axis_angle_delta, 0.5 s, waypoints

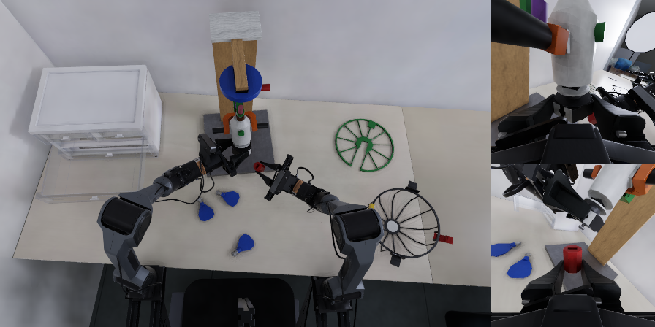R 366 -54 129, 52 82 -24, 83 -42 36, 28. L 406 23 200, 56 -82 -11, -78 -57 27, 62. Camera -6 -3 1088, 37 0 -93, 6 -100 2

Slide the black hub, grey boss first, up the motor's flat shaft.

right position: 1.3 2.8 0.4; rotation: 0.61 0.79 0.02 23.2; gripper: 0.0
left position: 0.0 0.0 0.0; rotation: -0.84 -0.48 0.26 0.1; gripper: 2.0
